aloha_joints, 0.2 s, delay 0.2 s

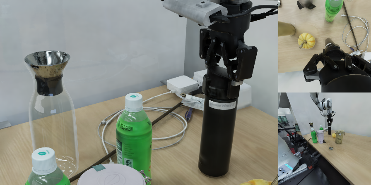R joints -4 29 18 -84 -9 114 25, 688 122 197, 0 0 -100, 20 98 0, 66. Camera 193 -328 489, 51 75 -42, 83 -56 0
[-0.068, 0.505, 0.312, -1.469, -0.164, 1.982, 0.443, 0.75]

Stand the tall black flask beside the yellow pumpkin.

[-0.105, 0.313, 0.333, -1.611, -0.111, 1.932, 0.425, 0.29]
